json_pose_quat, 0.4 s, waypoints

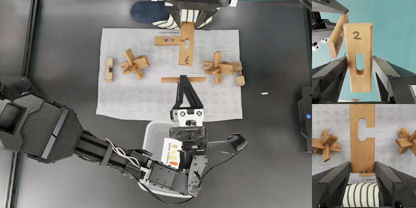R 143 -32 284, -36 2 -93, 6 100 0, 27. L 28 -28 234, 99 5 11, 11 3 -99, 27. Camera -141 14 790, 22 3 -98, 3 -100 -2
{"right": {"position": [0.143, -0.032, 0.284], "rotation": [0.184, -0.030, -0.982, -0.007], "gripper": 0.027}, "left": {"position": [0.028, -0.028, 0.234], "rotation": [0.549, -0.477, 0.464, -0.505], "gripper": 0.027}}

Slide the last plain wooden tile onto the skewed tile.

{"right": {"position": [0.144, -0.033, 0.283], "rotation": [0.187, -0.027, -0.982, -0.008], "gripper": 0.000}, "left": {"position": [0.030, -0.030, 0.227], "rotation": [0.563, -0.464, 0.450, -0.515], "gripper": 0.000}}
